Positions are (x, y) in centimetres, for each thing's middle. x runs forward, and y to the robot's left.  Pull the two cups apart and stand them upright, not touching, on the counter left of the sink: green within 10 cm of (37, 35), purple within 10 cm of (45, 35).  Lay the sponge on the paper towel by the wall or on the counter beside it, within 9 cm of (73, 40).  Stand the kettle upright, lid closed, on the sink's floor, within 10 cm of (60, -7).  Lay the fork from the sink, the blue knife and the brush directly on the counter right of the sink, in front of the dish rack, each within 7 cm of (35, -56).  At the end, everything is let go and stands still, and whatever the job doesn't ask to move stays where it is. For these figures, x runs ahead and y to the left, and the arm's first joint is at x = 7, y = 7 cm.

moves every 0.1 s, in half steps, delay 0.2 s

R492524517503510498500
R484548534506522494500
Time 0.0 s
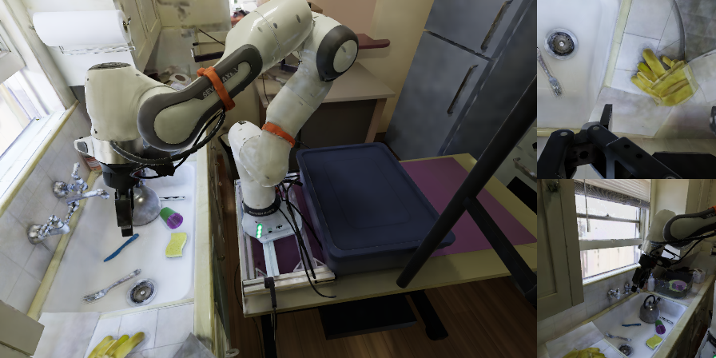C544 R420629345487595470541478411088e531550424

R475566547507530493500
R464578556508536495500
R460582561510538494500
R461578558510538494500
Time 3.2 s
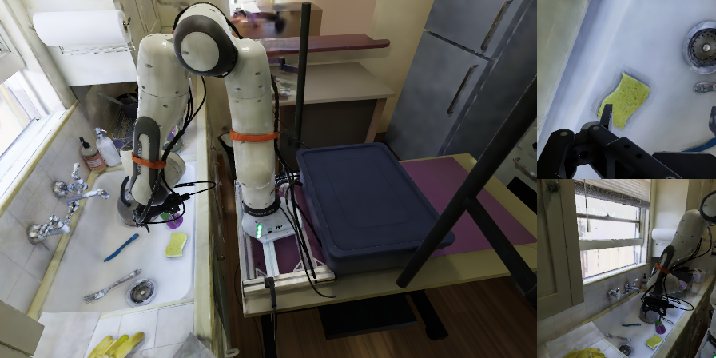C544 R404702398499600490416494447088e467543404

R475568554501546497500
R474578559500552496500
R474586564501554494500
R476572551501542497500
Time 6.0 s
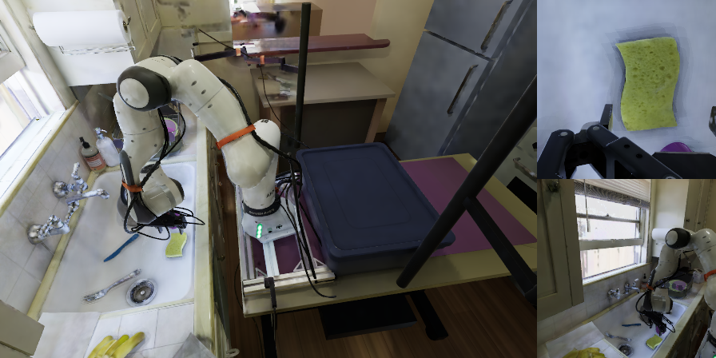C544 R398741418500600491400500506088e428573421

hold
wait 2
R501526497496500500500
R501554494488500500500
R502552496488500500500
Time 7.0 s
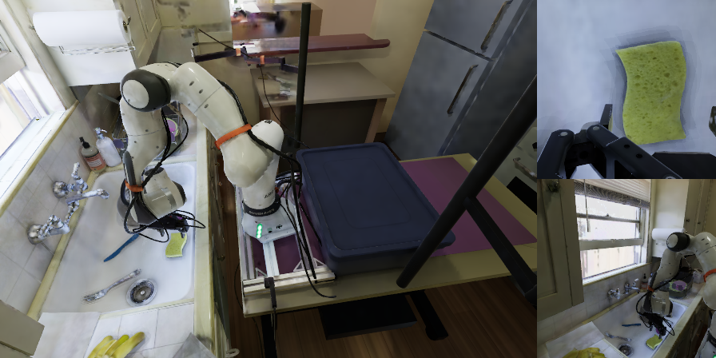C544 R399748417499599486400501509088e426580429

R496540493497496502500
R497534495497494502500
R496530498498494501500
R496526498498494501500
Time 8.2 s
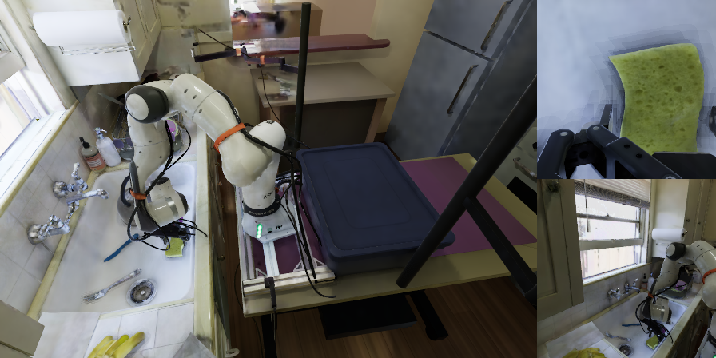C544 R398761416499598482401501510088e422594436

R501502502500494500500
R503500501500494500500
R503502501
R504502502
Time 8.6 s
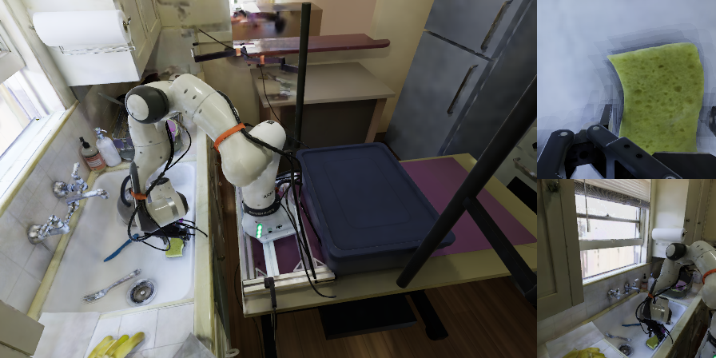C544 R398761416498598482400500510088e422595436

R505500504500498500460
R505500504500498500460
R504498502500500500460
R503498501500500500460
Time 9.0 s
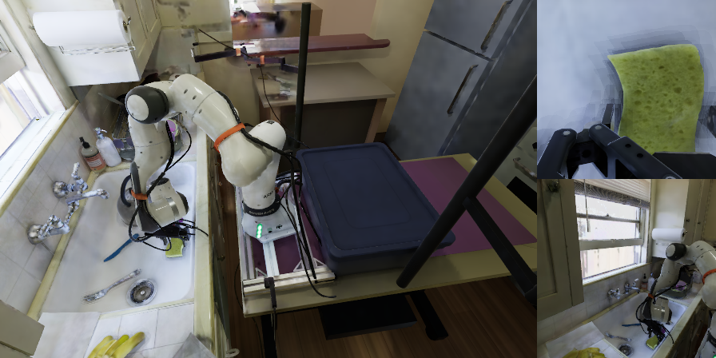C544 R398761416498598482400500508081e422595436

R503498501500500500460
R503498501500500500460
R502498499499500498460
R502498499500500500460
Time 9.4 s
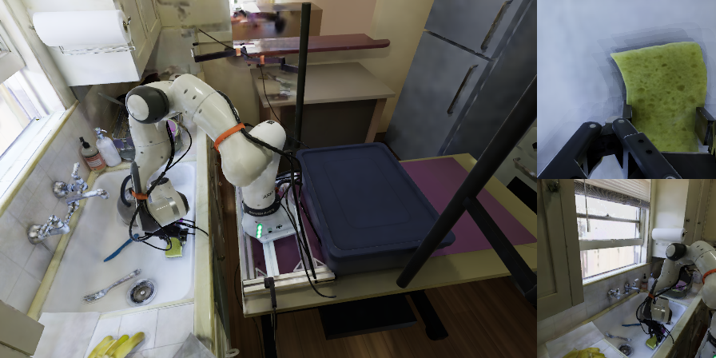C544 R398762416498598482400500508057e422595437

R502498499499500498460
hold
hold
hold
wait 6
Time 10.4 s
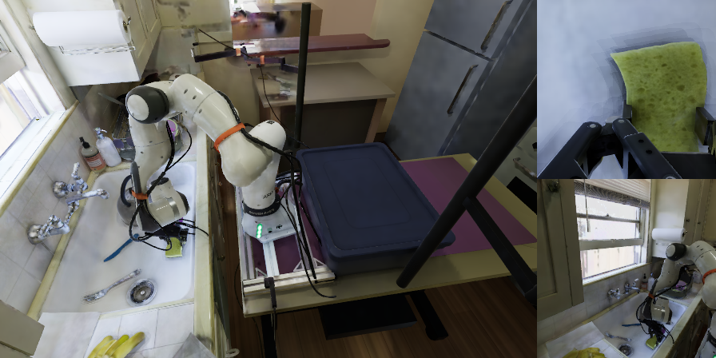C544 R398762416499598482400500508057e422595437

hold
hold
hold
R494454490
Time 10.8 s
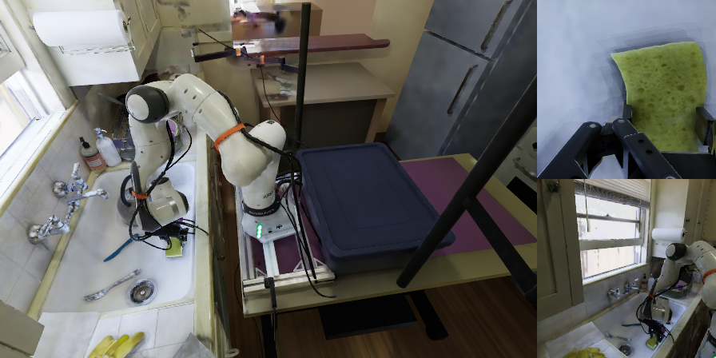C544 R398761416499598482400501508057e422594437

R487410480500498500490
R476372458500494500490
R468346438499494498490
R460342414497492499490
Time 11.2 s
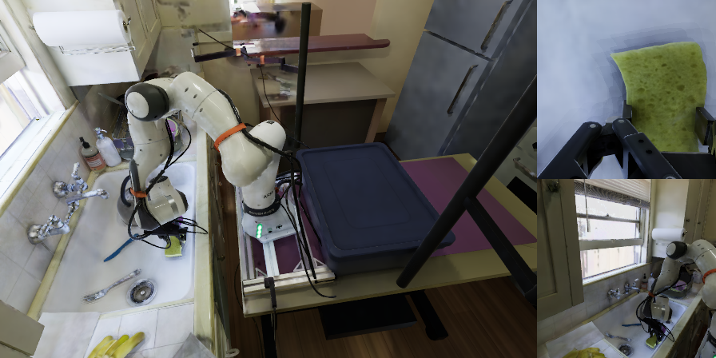C544 R398757415500598481400501506057e423590434

R457348402498490501490
R456364393498488501490
R456380390496488500490
R454394387496488500490
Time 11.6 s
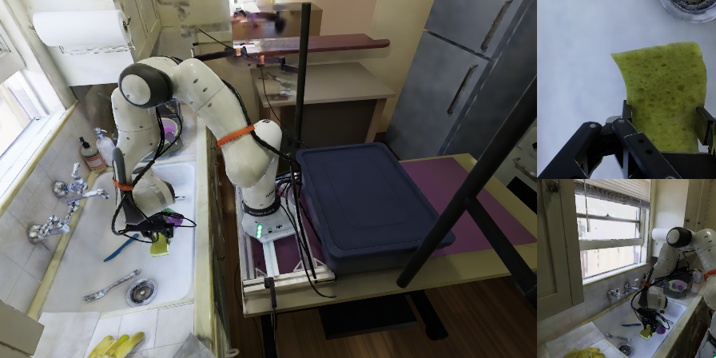C544 R391737402501598478400501499057e429572420

R449404386494488502490
R451422396497488502490
R450438406497488502490
R452450417498490501490
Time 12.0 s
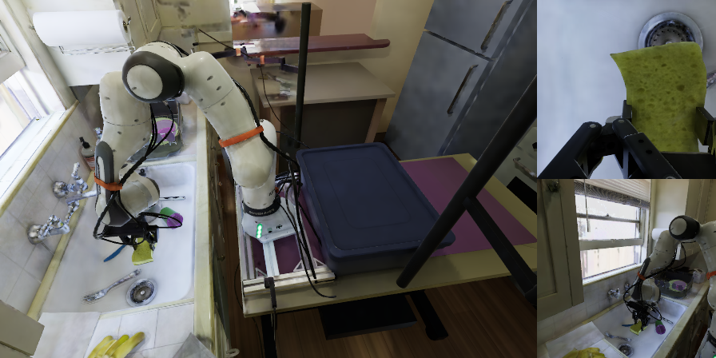C544 R385722384504597475400501491057e437560407

R460468440498494501490
R460474440498494501490
R457476432498492501490
R452476421497490499490
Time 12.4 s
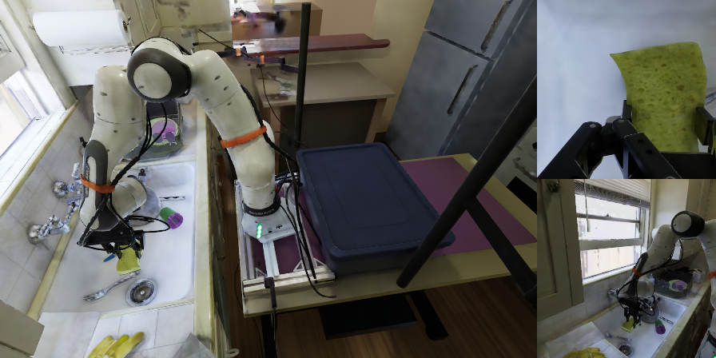C544 R380714372505596473401501485057e441557402

R456480431498492501490
R454484425498492501490
R455490422498490501490
R451494412498490501490
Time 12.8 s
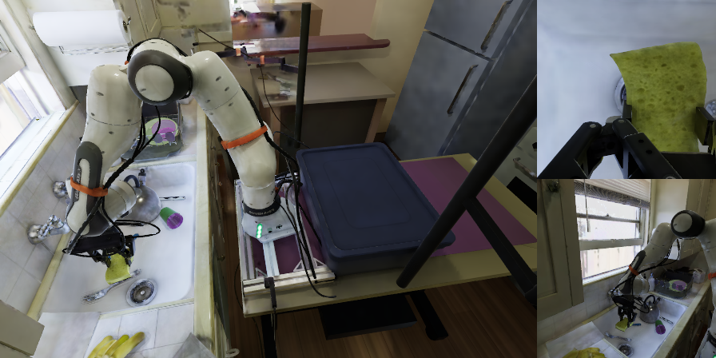C544 R376710362507596472402501479057e441557399

R454502425498492501490
R452506421498492501490
R450508418500492500490
R448506410500492500490
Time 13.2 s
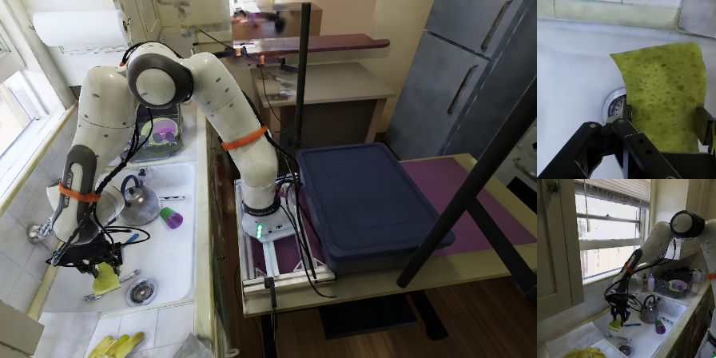C544 R373706351508595471404500473057e441558395

R452508421
R452506417500494500490
R451506415500494500490
R447504406500494500490
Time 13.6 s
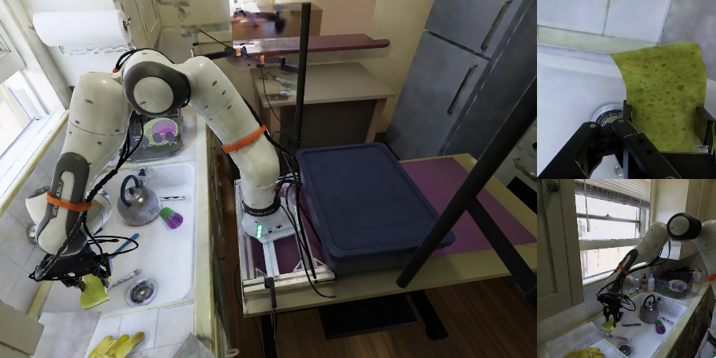C544 R369705340510595471405501468057e439561391

R451506420
R452506417500496500490
R451506412501496502490
R449506405501494502490
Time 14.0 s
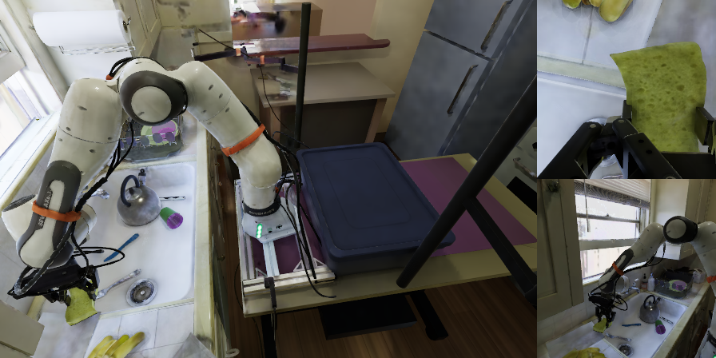C544 R365703329512595472407501464057e437564387

R455508417
R454514413501496502490
R452522410501496502490
R450524411
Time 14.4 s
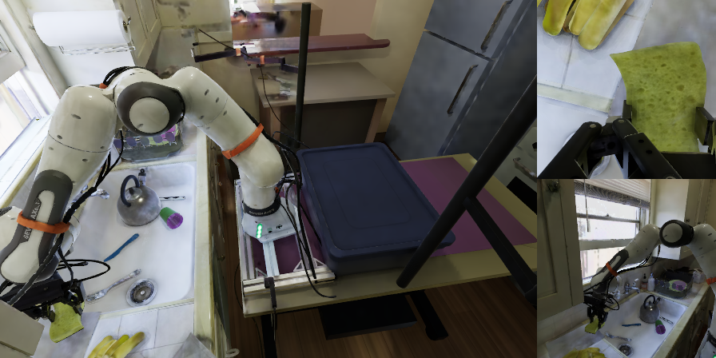C544 R361701318513595472408501460057e435567382

R454536416501498502490
R457546428
R461550439501500502490
R467552455
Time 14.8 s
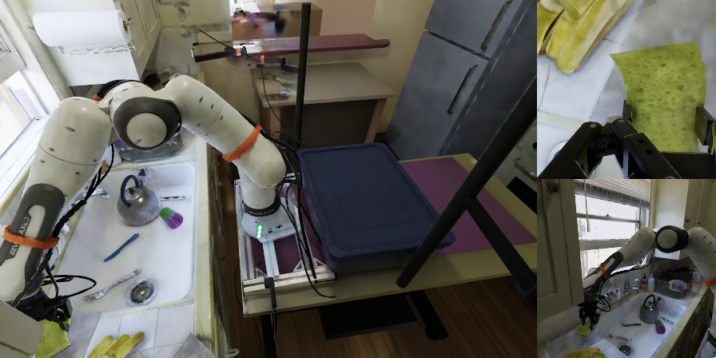C544 R358701307513595473409501457057e433573378

R469550465
R474544474
R476540477
R479536478
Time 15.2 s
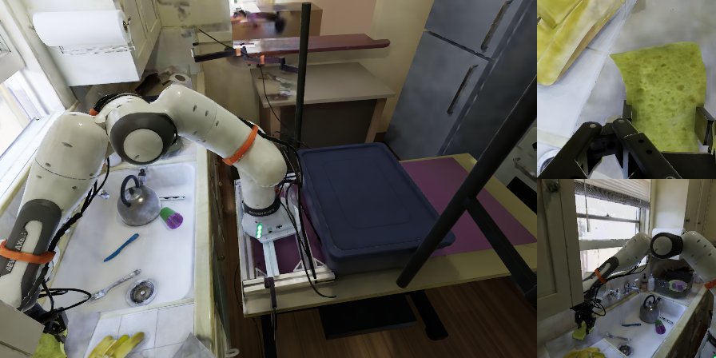C544 R356706302514595474410501456057e430579374

R481534477
R482534479
R482532479
R481528481
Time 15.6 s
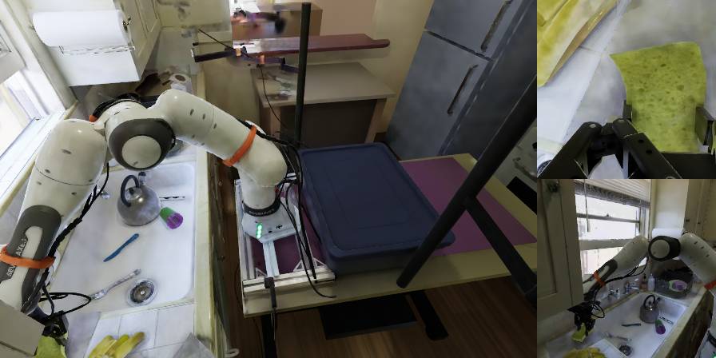C544 R355710302514595474410501456057e429582373

R482522483
R482518483
R483516485
R486516485
